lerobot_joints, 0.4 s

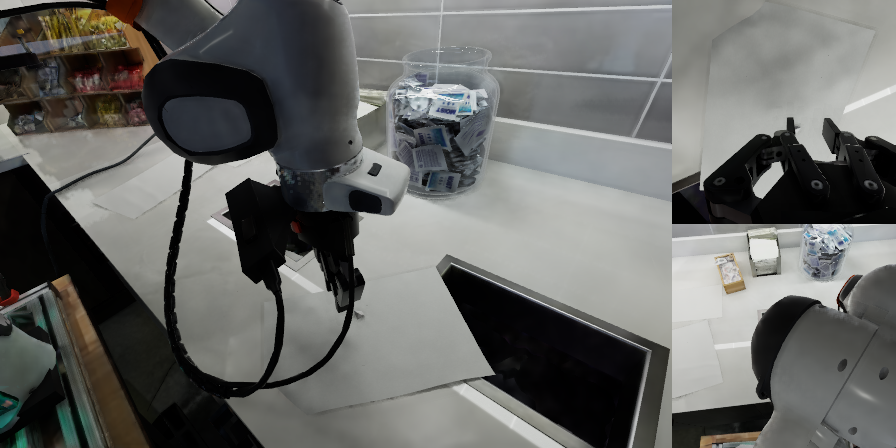R joints -16 13 -23 -131 9 143 -24, 410 -337 52, 0 1 -100, 40 92 1, 37. Camera 224 -575 404, 51 61 -61, 71 -70 -11
{"j1.pos": -15.9, "j2.pos": 12.7, "j3.pos": -23.4, "j4.pos": -130.8, "j5.pos": 9.5, "j6.pos": 142.5, "j7.pos": -23.7, "grip.pos": 42}

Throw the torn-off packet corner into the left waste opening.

{"j1.pos": -17.6, "j2.pos": 16.6, "j3.pos": -23.1, "j4.pos": -127.2, "j5.pos": 11.0, "j6.pos": 142.5, "j7.pos": -26.7, "grip.pos": 42}
